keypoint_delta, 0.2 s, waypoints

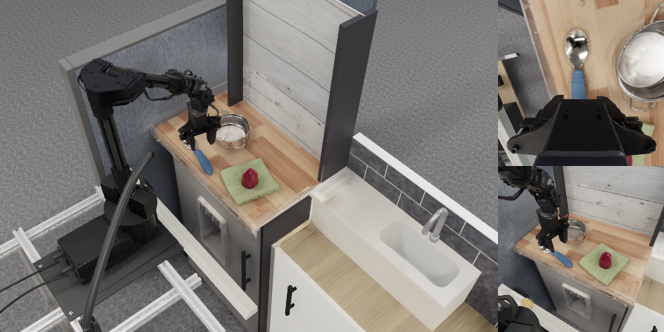R -108 867 869, 0 100 -1, 89 1 46, 40. Camera 929, 0 74 68, 100 0 0

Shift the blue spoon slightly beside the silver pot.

R501503492496500500504500504
